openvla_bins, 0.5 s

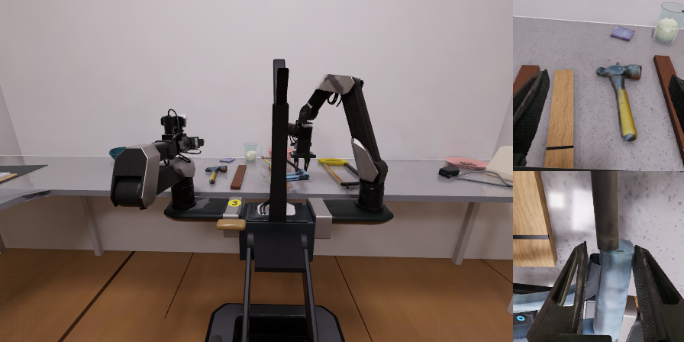R 197 -6 1052, -2 92 38, 100 1 5, 30. L -262 -116 936, 4 -22 97, 100 -4 -5, 88. Camera 389, 0 -95 -31

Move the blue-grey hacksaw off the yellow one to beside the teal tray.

71 125 140 125 130 129 0 128 128 128 128 128 128 255
